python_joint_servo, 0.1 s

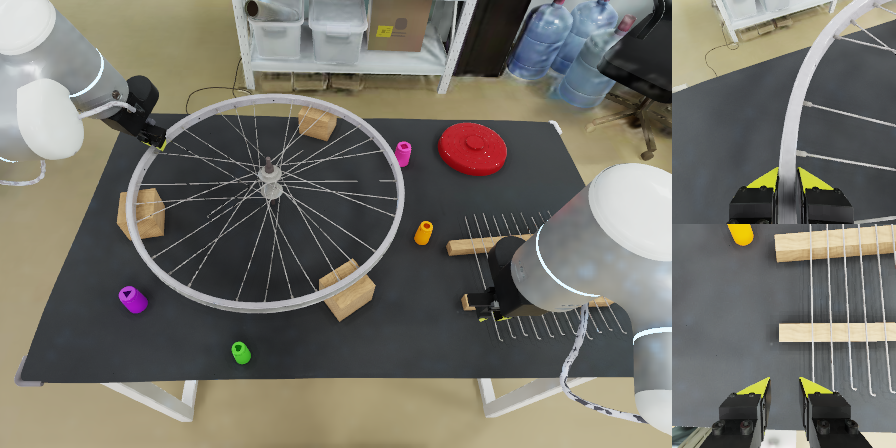R joints -41 -20 51 143 -76 27 68, 393 -279 90, 11 1 -99, 3 -100 -1, 24. L joints 3 -45 15 73 31 50 22, 797 388 84, 32 -13 -94, -39 -92 0, 14. Camera 150 15 722, 56 -4 -83, -1 -100 4
right.servo_j([-0.723, -0.343, 0.887, 2.495, -1.322, 0.467, 1.180])
right.gripper.move(0.024)
left.servo_j([0.057, -0.779, 0.265, 1.273, 0.540, 0.865, 0.388])
left.gripper.move(0.014)

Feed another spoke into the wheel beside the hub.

right.servo_j([-0.798, -0.304, 0.898, 2.521, -1.348, 0.503, 1.151])
right.gripper.move(0.025)
left.gripper.move(0.000)
